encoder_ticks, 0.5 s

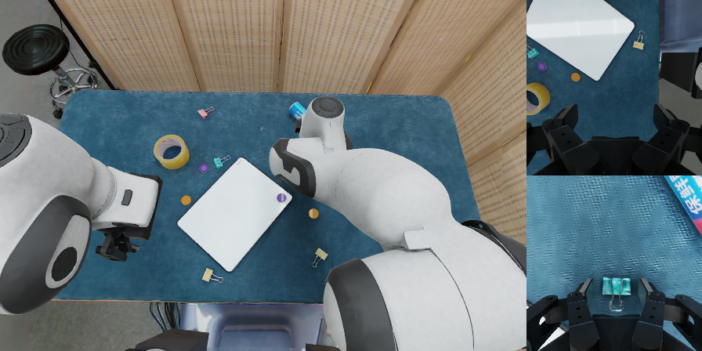R joints 19 39 -6 -106 6 145 -43, 618 -99 24, -1 0 -100, 13 -99 0, 51. L joints 0 -40 0 -153 0 113 44, 335 250 322, 0 1 -100, -100 0 0, 85. Camera 245 5 861, 37 3 -93, 10 -99 1
2268,2492,1980,839,2121,3694,1562,51,2043,1595,2051,311,2053,3332,2553,85

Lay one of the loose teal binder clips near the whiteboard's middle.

2268,2491,1980,838,2121,3694,1562,11,2043,1595,2051,311,2053,3332,2553,85
